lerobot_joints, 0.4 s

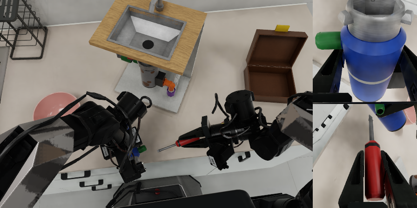R joints 26 114 -20 -49 52 -88, 225 -83 120, 5 91 -41, 66 28 70, 18. L joints -46 119 -72 36 -5 119, 232 79 92, 0 -14 -99, -26 96 -13, 56. Camera 54 20 763, 41 -6 -91, -14 -99 0
{"right_j1.pos": 26.1, "right_j2.pos": 114.4, "right_j3.pos": -19.7, "right_j4.pos": -49.0, "right_j5.pos": 52.4, "right_j6.pos": -87.7, "right_grip.pos": 17, "left_j1.pos": -46.4, "left_j2.pos": 118.7, "left_j3.pos": -71.6, "left_j4.pos": 36.1, "left_j5.pos": -5.3, "left_j6.pos": 119.2, "left_grip.pos": 54}

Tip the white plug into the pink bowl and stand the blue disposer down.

{"right_j1.pos": 14.9, "right_j2.pos": 121.4, "right_j3.pos": -24.6, "right_j4.pos": -32.9, "right_j5.pos": 62.3, "right_j6.pos": -87.9, "right_grip.pos": 3, "left_j1.pos": -31.4, "left_j2.pos": 114.7, "left_j3.pos": -73.2, "left_j4.pos": 44.1, "left_j5.pos": 0.5, "left_j6.pos": 108.9, "left_grip.pos": 43}
